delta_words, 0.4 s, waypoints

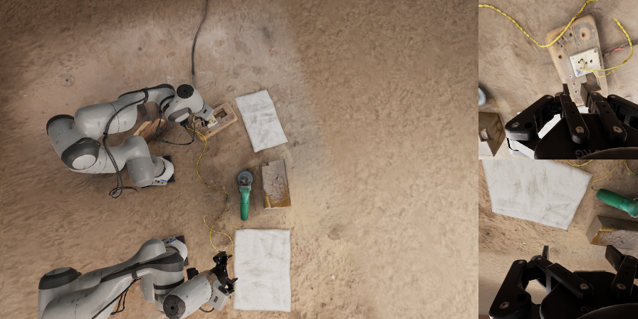R -26 998 -266, 48 88 8, -24 4 97, 87. L -185 1180 456, 11 99 3, -21 0 98, 24. Camera 1406, 0 98 19, 100 0 0

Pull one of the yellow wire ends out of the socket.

L left 8 down 95 away 44 tipnear 2 tipleft 6
